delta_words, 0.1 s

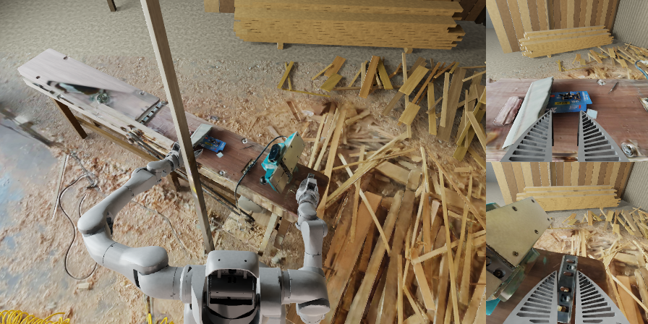R 349 1255 714, 25 55 80, 96 -3 -28, 28. L -220 1227 891, 41 53 75, 88 0 -48, 41. Camera 1346, 1 83 55, 100 -2 0

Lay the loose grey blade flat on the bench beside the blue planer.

R right 28 down 22 near 5 tipnear 3 cw 1 tipleft 1 close 28 L right 0 open 1
